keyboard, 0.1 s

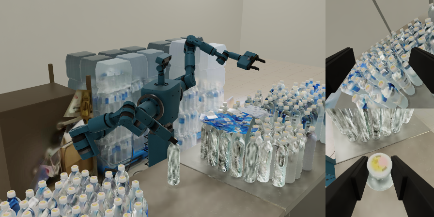R 49 731 1559, 66 68 31, 42 0 -91, 28. L 701 587 2515, 72 15 -68, -63 54 -55, 72. Base. Camera 984, 0 34 94, 100 0 0

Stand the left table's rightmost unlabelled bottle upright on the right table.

R> d1 f3 x14
